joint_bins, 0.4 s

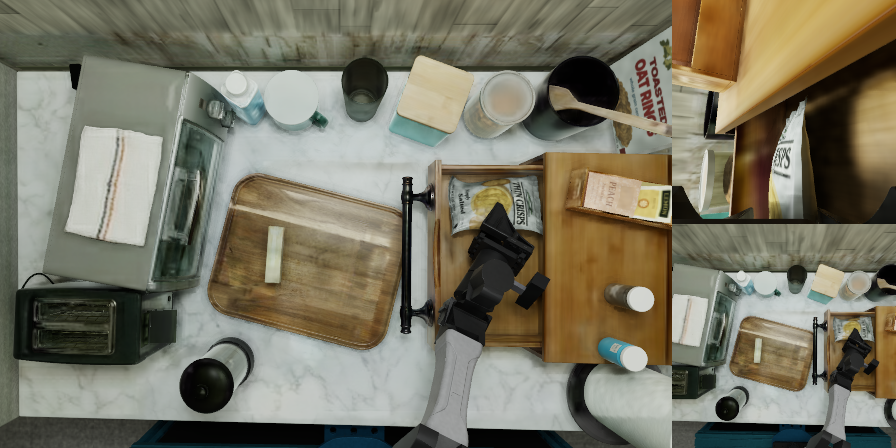R joints -26 128 85 18 12 78, 565 -264 96, 71 -57 -41, -50 0 -87, 54. Camera 510 38 1059, 4 1 -100, 1 -100 -1

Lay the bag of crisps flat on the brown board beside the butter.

128 128 128 128 128 128 192
